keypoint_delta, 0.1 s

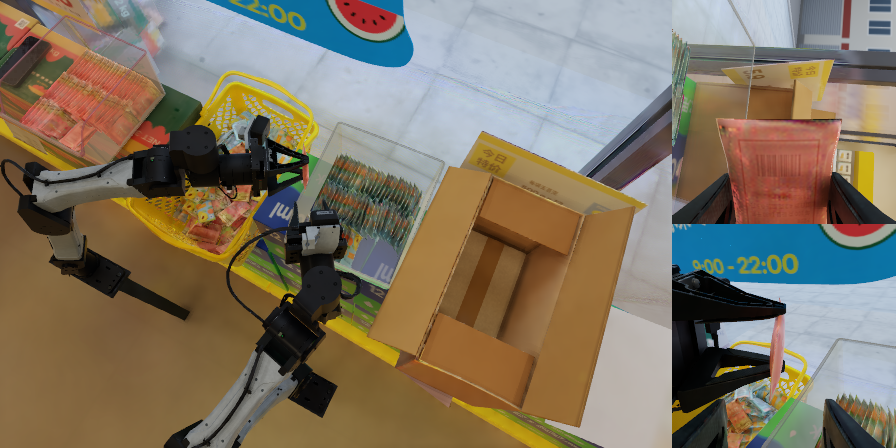R -51 696 304, -14 4 99, 98 13 14, 47. L -70 697 387, 98 16 13, 15 -99 5, 47. Camera 1208, -1 93 37, 100 1 0

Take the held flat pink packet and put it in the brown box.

R498496520504500500494500499 L500500500499505500501496500
